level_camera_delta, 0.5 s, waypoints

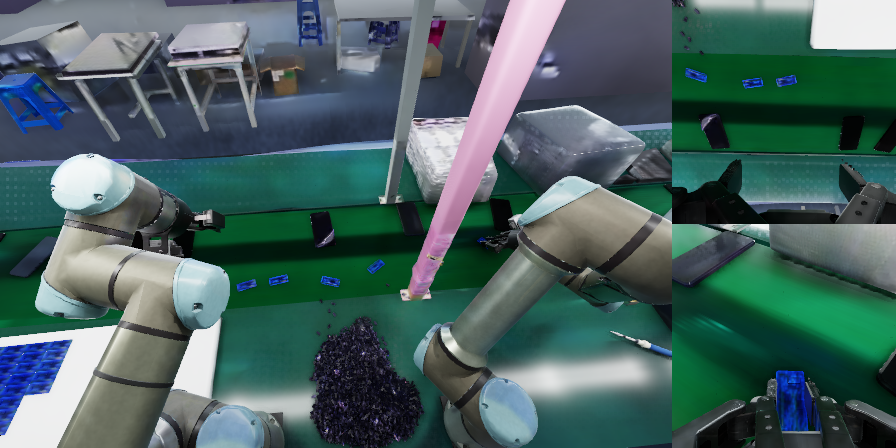R 553 919 670, -37 77 52, 82 0 58, 28. L -314 512 417, -5 87 48, -100 0 -10, 87. Camera 939, -1 77 64, 100 2 0

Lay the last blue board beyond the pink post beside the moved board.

R501482501500500500472
